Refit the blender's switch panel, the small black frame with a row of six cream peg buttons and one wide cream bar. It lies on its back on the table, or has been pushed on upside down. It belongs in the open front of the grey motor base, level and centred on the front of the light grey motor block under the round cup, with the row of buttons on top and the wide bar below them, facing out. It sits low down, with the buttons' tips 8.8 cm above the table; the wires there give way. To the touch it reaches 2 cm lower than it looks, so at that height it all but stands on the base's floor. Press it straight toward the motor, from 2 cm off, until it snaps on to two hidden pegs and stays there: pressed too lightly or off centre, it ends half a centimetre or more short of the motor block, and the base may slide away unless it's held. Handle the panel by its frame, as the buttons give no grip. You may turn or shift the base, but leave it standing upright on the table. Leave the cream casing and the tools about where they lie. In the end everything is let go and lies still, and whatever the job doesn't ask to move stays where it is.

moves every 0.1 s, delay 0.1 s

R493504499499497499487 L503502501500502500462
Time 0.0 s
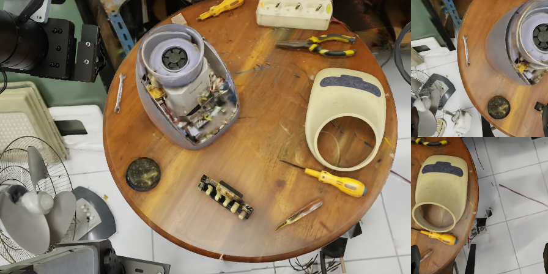C568 R578610307507589544599499486098 L444610327507589544599500483098

R486509498498495498487 L506503502501505500462
R469519495496489496494 L508505503501506500480
R455525493495484494500 L510505504502508500500
R444531491494480493500 L516506505503512499500
R441534491494480492500 L520507507504515498500
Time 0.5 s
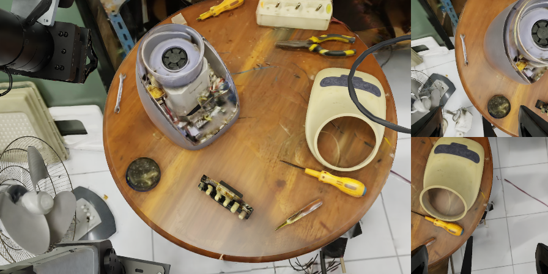C568 R566618305503592538600495502085 L446613328508590543598501479060

R440537492493480491500 L525508508505519498500
R440538493493480490500 L527508508506521498500
R441538494494481491500 L529507509507522497500
R441540495494482491500 L529507509508522497500
R440541496493482491500 L529506510508523497500
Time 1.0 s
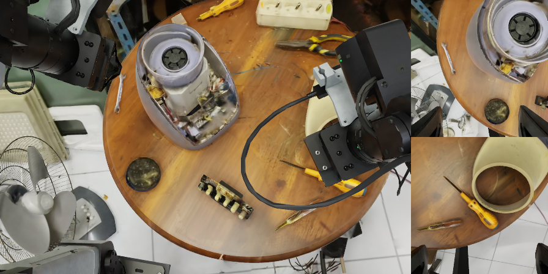C568 R538635300501596527591488540085 L453619330518590540592500460060

R438541496493481491500 L530506509508523497500
R438541496493481491500 L529505509507522496500
R437542494493480491500 L528507509506521496500
R441538494494481492500 L524506508505518497500
R443533496495482494500 L520505507504515497500
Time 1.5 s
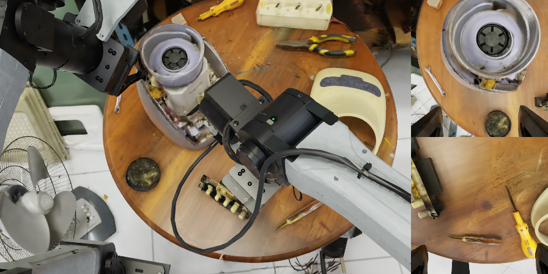C568 R512654296508599514570485569085 L462623332529587539580501439060

R455520500497486497500 L518504506504513497500
R466512501498489498500 L516504505503512497500
R482504500499493499500 L514503504502509497500
R491499500499496499500 L511501503502507497500
R496498499 L508500502502505497500
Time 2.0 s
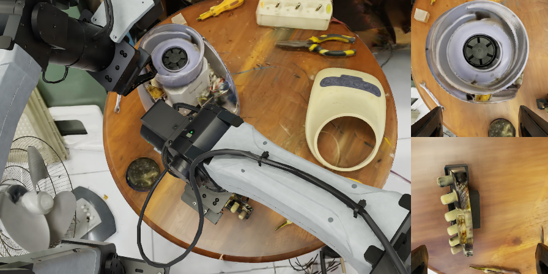C568 R497662295510599512558485580085 L465625334533586538572503431060

R497498499 L507500501501504497500
R499499498 L507500500501504497500
R499499498 L507499500501503497500
R500499497 L506500500501503498500
R500499497 L504499500
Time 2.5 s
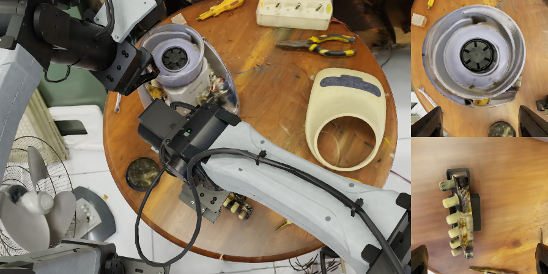C568 R496662296509599512558485580085 L467625334536585538570502429060

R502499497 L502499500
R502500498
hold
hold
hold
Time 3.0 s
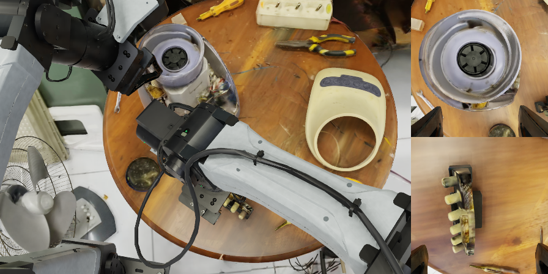C568 R496662295510599511557485581085 L467625334537585538569502428060

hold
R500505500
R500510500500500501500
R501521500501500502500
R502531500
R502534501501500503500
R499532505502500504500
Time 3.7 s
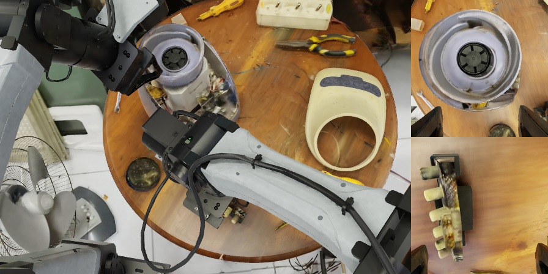C568 R498668294511599510556485581085 L467625334537585538569502428060

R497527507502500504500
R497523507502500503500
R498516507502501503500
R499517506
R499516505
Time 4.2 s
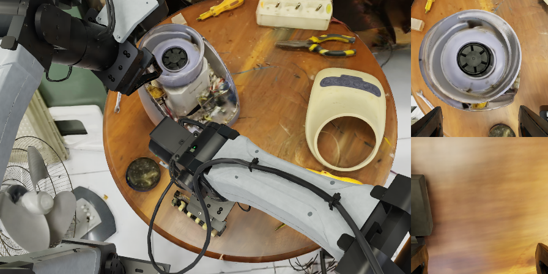C568 R498673294510599510555486582085 L467625334537585538569502428060

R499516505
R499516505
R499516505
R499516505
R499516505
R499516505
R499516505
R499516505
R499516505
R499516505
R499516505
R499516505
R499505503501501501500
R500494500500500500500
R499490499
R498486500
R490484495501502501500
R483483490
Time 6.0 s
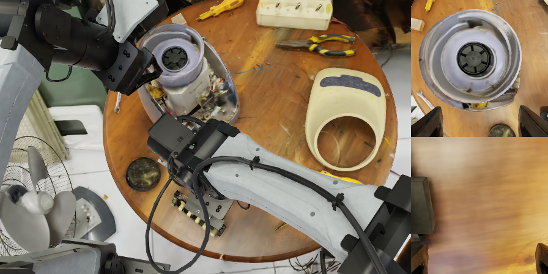C568 R497671294509599510555487583085 L467625334537585538569502428060

R472487485501504501500
R467494483500506500500
R475507487499507499500
R485514491499508499500
R497519497500507499500
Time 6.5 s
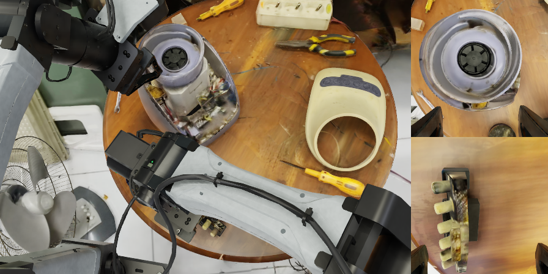C568 R485668289508599511554487583085 L467625334537585538569502428060

R499521502501506501500
R500522502501504501500
R501523503501503501500
R500518503501503501500
R500513503501503501500
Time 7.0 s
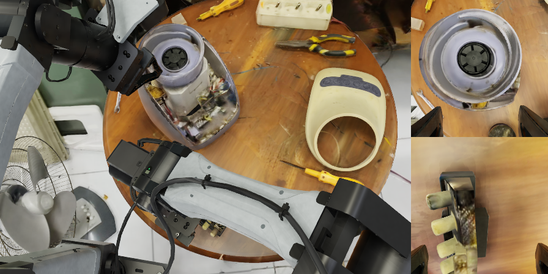C568 R485675288510599510557487581085 L467625334537585538569502428060

R500508503501503501500
R502506502501503501500
R503506502501503501500
R503506501501503500500
R503505502
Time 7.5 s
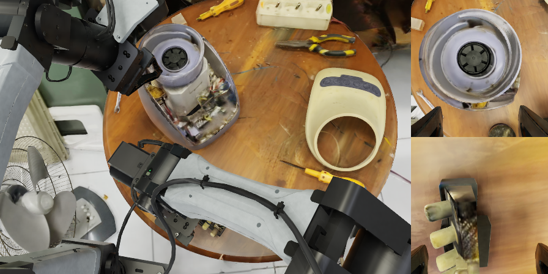C568 R484676288509599510557487581085 L467625334537585538569502428060

R502503502
R502502502
R501501501
hold
hold
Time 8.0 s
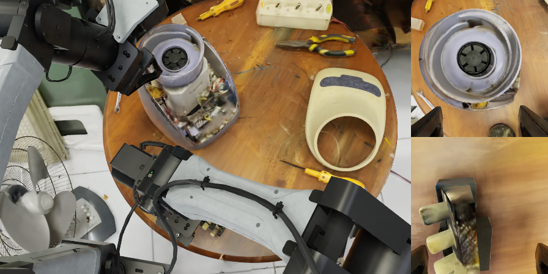C568 R485677288508599510559487580085 L467625334537585538569502428060

hold
R501500501500500500460
R501500500500500500460
R501500500500500500460
R501500500500500500460
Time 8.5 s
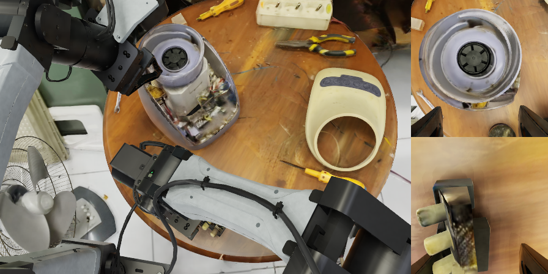C568 R485677289509599511559486580060 L467625334537585538569502428060

R501500500500500500460
R501500500500500500460
R500495500500500501490
R500490500500501502490
R500480500499507508490
R500471501499513515490
R501465504499523526490
